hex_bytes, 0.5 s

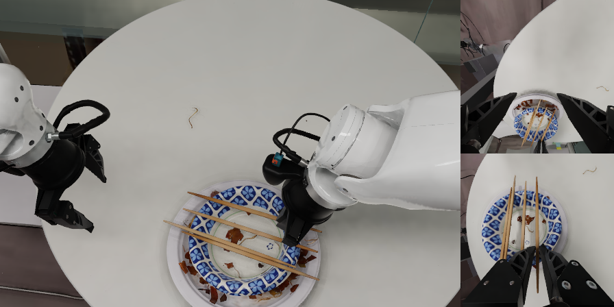R 81 711 336, -28 95 13, 41 0 91, 5. L -210 691 356, 31 95 -5, 14 0 99, 71. Camera 827, 0 84 54, 100 0 0

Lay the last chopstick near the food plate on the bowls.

7EE7F582D7E77F9801C50800800800800800800000
